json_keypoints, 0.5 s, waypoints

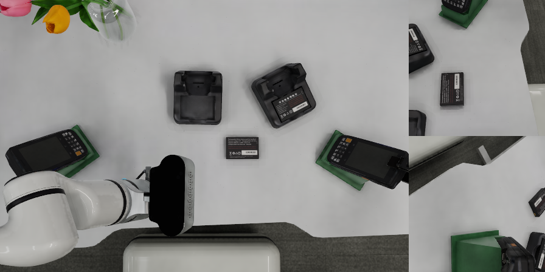R 297 -354 155, 33 49 -80, 47 65 60, 54. L 269 29 155, -1 -42 -91, -100 3 -1, 60. Camera 296 -4 878, 10 -1 -99, -3 -100 0
{"right": {"points": [257.5, -413.3, 251.9, 280.2, -378.1, 133.6, 314.5, -330.0, 177.3]}, "left": {"points": [269.6, 80.0, 263.4, 228.8, 30.7, 154.3, 308.7, 28.2, 154.8]}}

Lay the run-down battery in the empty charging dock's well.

{"right": {"points": [258.1, -395.5, 302.8, 284.5, -367.9, 183.1, 300.2, -307.6, 223.5]}, "left": {"points": [269.6, 79.9, 263.3, 228.3, 30.8, 154.2, 309.1, 28.3, 154.7]}}
